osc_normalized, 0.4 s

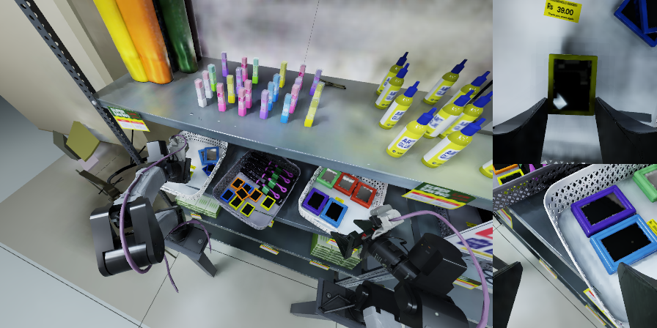R 163 -209 151, 68 65 -34, 69 -72 0, 87. L 204 407 45, 64 10 -76, 17 -99 1, 41. Camera -120 1 700, 58 22 -79, 35 -94 0

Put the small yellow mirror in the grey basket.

[-0.001, 0.000, 0.000, 0.000, 0.000, 0.000, -0.99, -0.001, -0.003, -0.003, -0.003, -0.001, -0.001, 1.00]
